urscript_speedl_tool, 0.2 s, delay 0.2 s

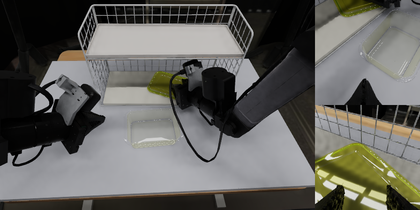R 78 426 427, -46 36 81, 87 0 49, 46. L -128 363 242, 60 58 56, 68 0 -73, 0. Camera 464, 2 78 63, 100 -2 0

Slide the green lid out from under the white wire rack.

speedl(in_tool([-0.023, 0.004, 0.011, -0.02, -0.12, -0.02]), a=5) # right
rq_move(129) # right
speedl(in_tool([0.000, -0.003, 0.003, 0.00, 0.00, 0.00]), a=5) # left
rq_move(255) # left
